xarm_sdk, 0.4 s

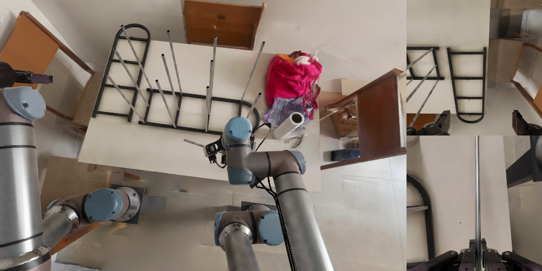R 266 -119 144, -2 4 -100, -99 10 3, 11. L 375 531 424, 48 -2 -88, 2 100 -1, 88. Camera 65 -54 1035, 29 4 -96, 13 -99 0
right.set_servo_cartesian([265.5, -119.1, 144.2, 178.4, 2.2, -95.9])
right.set_gripper_position(102)
left.set_servo_cartesian([375.2, 531.0, 423.6, -179.4, 28.9, 179.4])
left.set_gripper_position(850)

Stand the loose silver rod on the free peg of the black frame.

right.set_servo_cartesian([291.5, -228.0, 260.1, 179.8, 34.1, -91.8])
right.set_gripper_position(3)
